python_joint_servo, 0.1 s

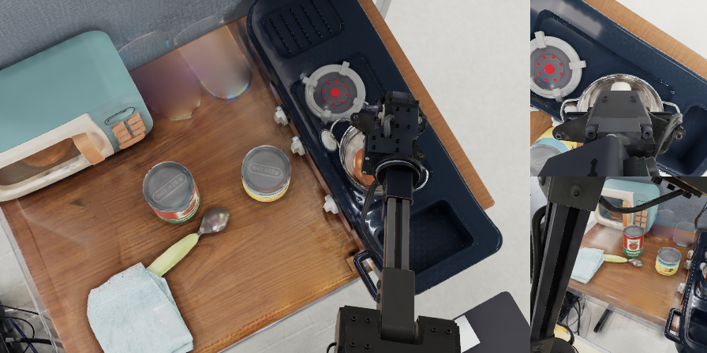R joints -34 27 -3 -3 59 24, 328 -230 75, 6 -9 -99, -85 -52 -1, 18. Camera 160 19 992, 21 -10 -97, -44 -90 0
arm.servo_j([-0.594, 0.470, -0.048, -0.046, 1.024, 0.422])
arm.gripper.move(0.018)

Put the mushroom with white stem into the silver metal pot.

arm.servo_j([-0.593, 0.488, -0.065, -0.045, 1.042, 0.424])
arm.gripper.move(0.011)
